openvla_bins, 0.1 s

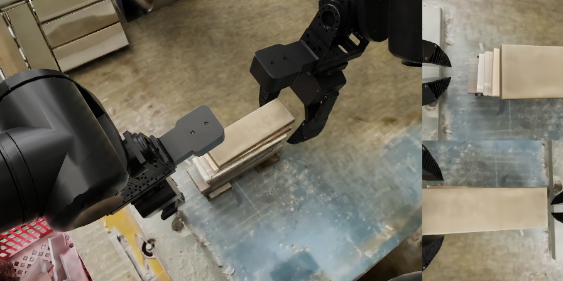R 115 -30 677, -25 56 79, -53 -76 37, 70. L -65 86 658, 17 24 96, 54 79 -29, 13. Camera 670, 0 -45 -89

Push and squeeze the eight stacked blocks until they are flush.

132 131 138 125 145 119 81 130 128 131 127 116 133 36
